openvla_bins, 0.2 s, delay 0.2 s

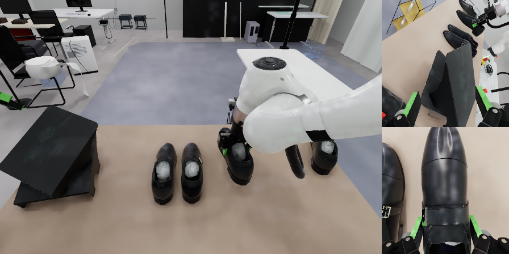R 156 84 681, -3 65 76, 100 -4 8, 74. L -590 -78 666, 88 39 26, 36 -19 -91, 88. Camera 597, 1 -78 -62

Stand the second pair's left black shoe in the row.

121 141 134 128 128 128 102 128 128 128 128 128 128 255
